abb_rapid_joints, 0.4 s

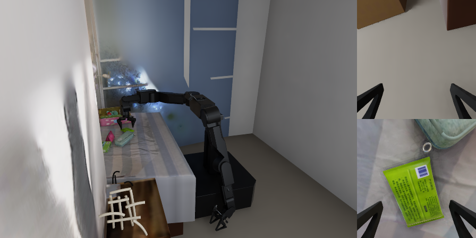R joints -91 27 87 -46 -29 89 22, 675 -219 43, 0 17 -99, 94 33 6, 97. L joints -8 -19 7 1 -4 0 59, 156 455 -492, 79 20 -58, 0 -95 -32, 99. Torso joints 253. Base. Camera 717 1547 796, -25 -90 -37, -96 27 0
T_ROB_R: MoveAbsJ [-90.8,26.7,87.5,-46.3,-29.1,89.1,21.6], vmax, fine, tool0;
T_ROB_R: g_MoveTo 97.1;
T_ROB_L: MoveAbsJ [-8.4,-19.0,7.0,0.6,-4.3,-0.4,59.4], vmax, fine, tool0;
T_ROB_L: g_MoveTo 99.2;
Set_torso [252.7];
Set_base [0.0,0.0,0.0];

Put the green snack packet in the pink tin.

T_ROB_R: MoveAbsJ [-91.3,25.4,91.9,-46.5,-22.1,87.6,10.9], vmax, fine, tool0;
T_ROB_R: g_MoveTo 97.4;
Set_base [-0.1,0.0,0.0];
